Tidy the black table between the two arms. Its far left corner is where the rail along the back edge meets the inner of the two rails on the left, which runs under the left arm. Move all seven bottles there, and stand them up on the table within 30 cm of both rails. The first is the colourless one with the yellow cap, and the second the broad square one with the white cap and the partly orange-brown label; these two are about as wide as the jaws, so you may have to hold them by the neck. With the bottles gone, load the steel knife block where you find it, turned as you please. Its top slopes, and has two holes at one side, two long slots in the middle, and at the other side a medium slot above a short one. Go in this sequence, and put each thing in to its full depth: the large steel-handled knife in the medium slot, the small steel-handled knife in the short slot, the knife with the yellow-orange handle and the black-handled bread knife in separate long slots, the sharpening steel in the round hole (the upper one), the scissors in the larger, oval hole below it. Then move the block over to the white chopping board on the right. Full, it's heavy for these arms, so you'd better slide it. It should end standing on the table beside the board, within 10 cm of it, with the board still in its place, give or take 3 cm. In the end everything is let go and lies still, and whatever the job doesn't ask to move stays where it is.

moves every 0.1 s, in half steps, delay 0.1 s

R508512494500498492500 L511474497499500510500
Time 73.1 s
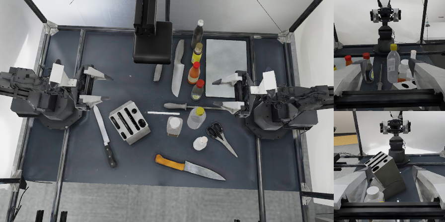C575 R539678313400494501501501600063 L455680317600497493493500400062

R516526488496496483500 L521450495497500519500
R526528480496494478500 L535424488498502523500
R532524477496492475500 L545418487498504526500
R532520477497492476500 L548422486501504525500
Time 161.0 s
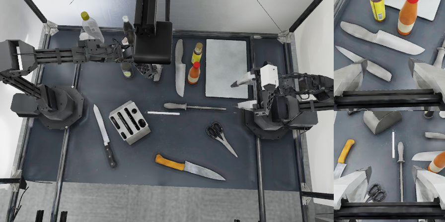C575 R556687314418558503503500600063 L494712359564573524534502406061

L583482492500508497500
L558484490501506499500
L558482490500506497500
L562480491500508494500
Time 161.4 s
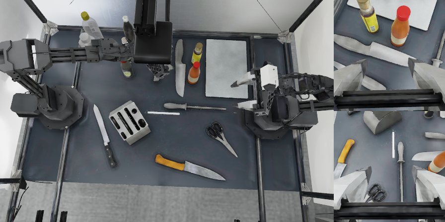C575 R556687314418558503503500600063 L505712358564573522531501405061

L563478493500508494500
L556478492498508496500
L538478494
L530486497
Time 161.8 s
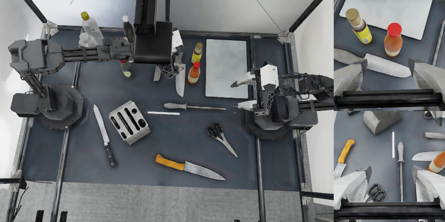C575 R556687314418558503503500600063 L514711357566573518527500404061

L527490500
L525492499
L521490500
L520488499
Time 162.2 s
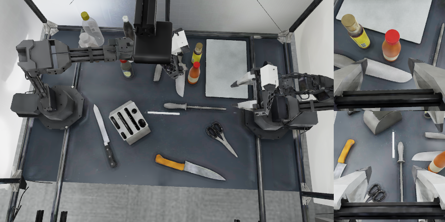C575 R556687314418558503503500600063 L518713357566573518526500404061

L521486500
L520486499501502496500
L518486498
L514484499
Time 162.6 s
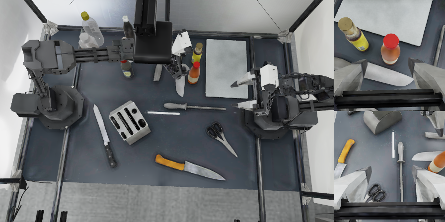C575 R556687314418558503503500600063 L521714357566573517526500403061

L507480498
L504478498
L504478498
L504478498
L504478498
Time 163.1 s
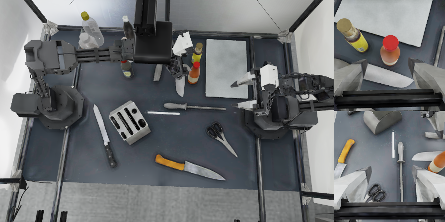C575 R556687314418558503503500600063 L522715357566573517526500403061

L503480500
L501484499
L500484500
L499488499
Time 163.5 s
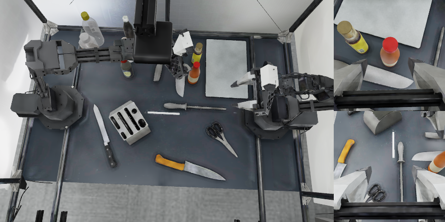C575 R556687314418558503503500600063 L523714357566573517525500403061

L500488497
L500492500
L499494501
L501496499
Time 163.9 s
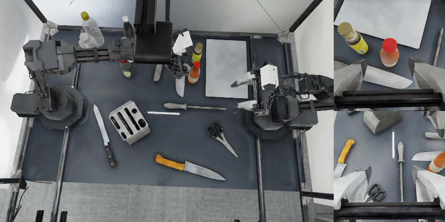C575 R556687314418558503503500600063 L523713357567572517525500403061

hold
hold
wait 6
L517518502
L530534503500502500500
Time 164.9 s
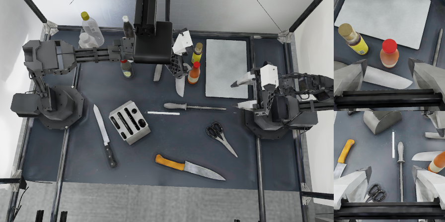C575 R556687314418558503503500600063 L523712357567572517525500403061

L528540502
L526548504
L526548504
L524548503
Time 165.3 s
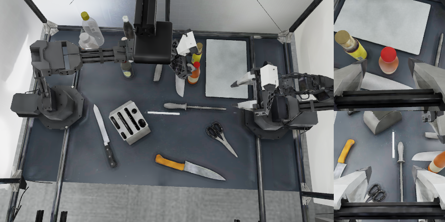C575 R556687314418558503503500600063 L528715358568571517525500403061

L517540502
L516534501
L513534504
L513534504
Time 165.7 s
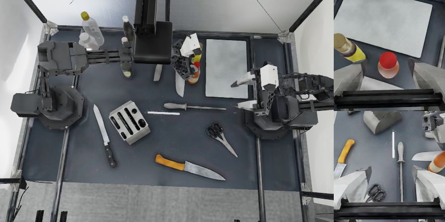C575 R556687314418558503503500600063 L530718358568571517525500403061

L513534504
L513534504
L513534501
L507530501
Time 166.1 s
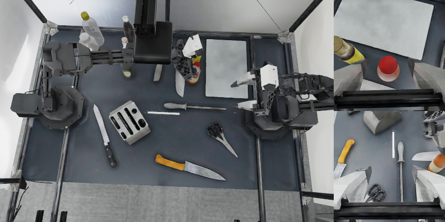C575 R556687314418558503503500600063 L533720359568571517525500403061

L504524501
L501522501
L500522500
L501522499499502504460
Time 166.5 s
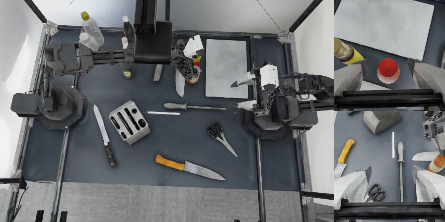C575 R556687314418558503503500600063 L533721359568571517525500403061

L500522500499500504460
L499518501497500503460
L499510501499500501471
L499510501499500501473
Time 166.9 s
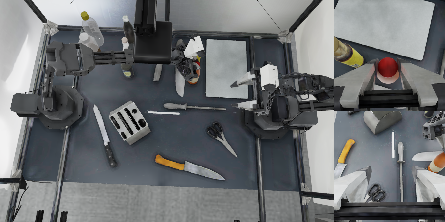C575 R556687314418558503503500600063 L534722359568572517524500403027

L499510501499500501473
L497508500499500501473
L497508500
L496510502
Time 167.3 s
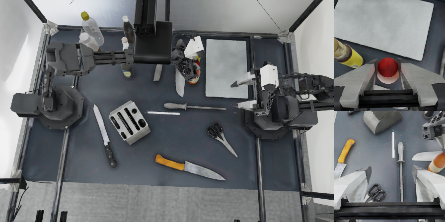C575 R556687314418558503503500600063 L534722359568571516524500403028

L496510502
L497508500
L497508500
L497506500
L497506500
L497506500
L497510500
L497508500
L497506500
L497482500
L497456500
L496422502
L497386503
L468362509502498491490
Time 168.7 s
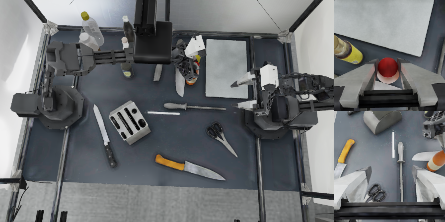C575 R556687314418558503503500600063 L533721358564575515524499403028

L433352512505496488490
L419362515505496486490
L415392520504496490490
L417414517504496493490
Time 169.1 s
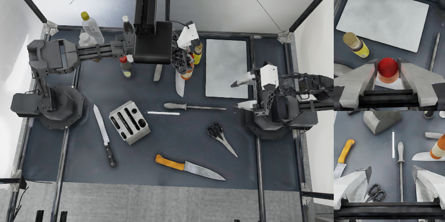C575 R556687314418558503503500600063 L524705359565574516525499403028

L438430514503496494490
L441434511504498493490
L433430512504498493490
L421424512504496493490
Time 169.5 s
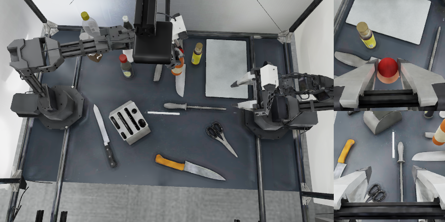C575 R556687314418558503503500600063 L513698360565574517526499404028

L438436511503496494490
L440438510503498494490
L432440509503498494490
L421434512503498494490
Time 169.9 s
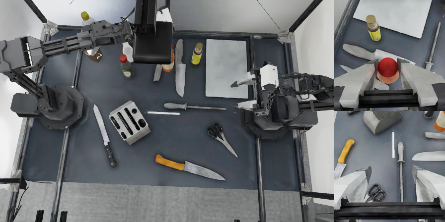C575 R556687314418558503503500600063 L503691362565574518527499404028

L438442511504498493490
L437448510503496494490
L432450506501496496490
L420444508501494496490
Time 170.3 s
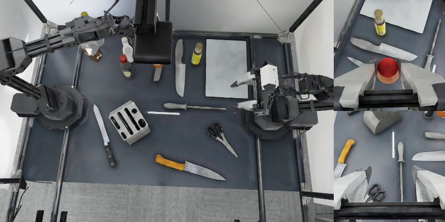C575 R556687314418558503503500600063 L494685363565574519529499404028

L438456509503494494490
L435462509504494496490
L428466505503494497490
L415462507503490497490
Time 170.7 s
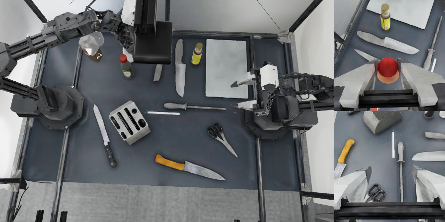C575 R556687314418558503503500600063 L482679364565573521532499405028

L435470509503492497490
L435478506503490497490
L427482506503488497490
L414482505501486499490
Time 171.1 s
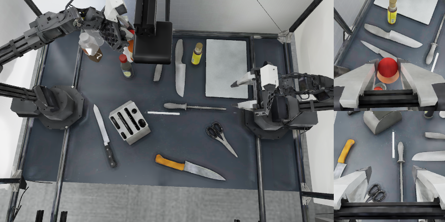C575 R556687314418558503503500600063 L470675365564573524536499407028

L434486507501488499490
L434494504501486499490
L428498502501484499490
L414500505501482499490
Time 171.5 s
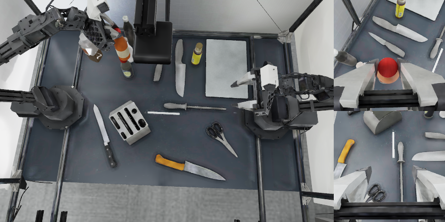C575 R556687314418558503503500600063 L458673365563572529543499410028

L435500506500486500490
L438514506500484500490
L434524504500482500490
L421530506500480500490
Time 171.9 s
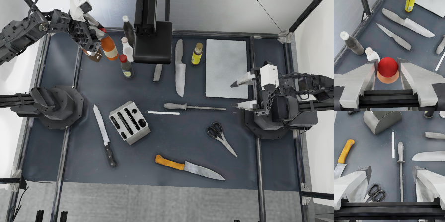C575 R556687314418558503503500600063 L446674365560572534550499414028

L442522507500484500490
L459540506500486500490
L469562507500488500490
L466576510500486500490
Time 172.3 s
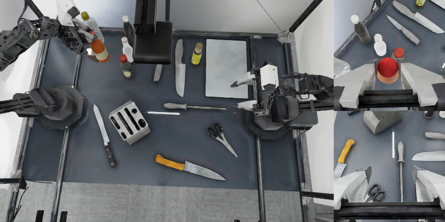C575 R556687314418558503503500600063 L437679365557572540558499419028

L475556512500488500490
L491558510500492500490
L501570511500494500490
L503584511500494500490
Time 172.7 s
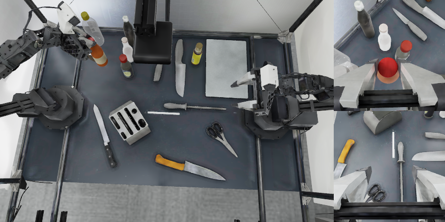C575 R556687314418558503503500600063 L433690367555572543562499422028

L506562508
L507566507499496501490
L510574507
L510582507500498503490
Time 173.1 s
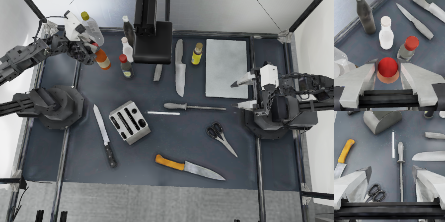C575 R556687314418558503503500600063 L433701368554571545565499424028

L507558504
L506548503
L506546503
L504548501499500501490
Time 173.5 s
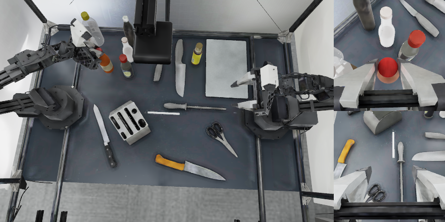C575 R556687314418558503503500600063 L434710368553571546566499425028

L501538501
L503534500
L501530501
L501526501
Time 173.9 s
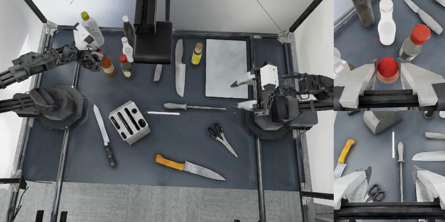C575 R556687314418558503503500600063 L434716369553571546566499425028

L500526500
L501526499
L503524500
L501520501
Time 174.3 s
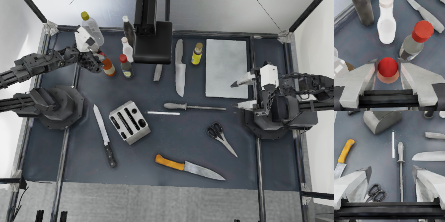C575 R556687314418558503503500600063 L434719369553571546566499425028

L501516499
L499512499
L501510499
L501508499
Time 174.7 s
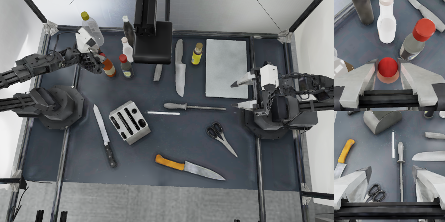C575 R556687314418558503503500600063 L434721369553571546566499425028

L500508500
L500508500
L500506500
hold
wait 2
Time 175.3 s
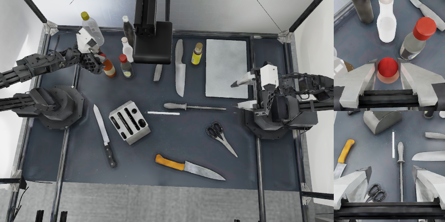C575 R556687314418558503503500600063 L434721369553572545566499425028

L500500500500500500535
L500502500500498500535
L499502499500500500529
L500502497499500501509
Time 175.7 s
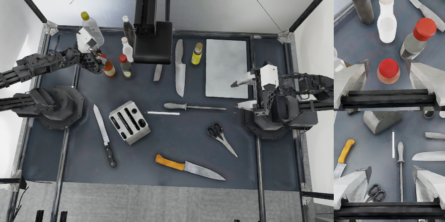C575 R556687314418558503503500600063 L434721369553571546566499425056

L498504496
hold
hold
hold
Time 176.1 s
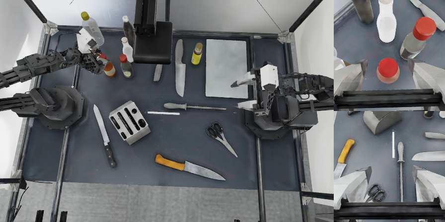C575 R556687314418558503503500600063 L434722369552572546566499425061

hold
L488480489
L476460481
L475438474
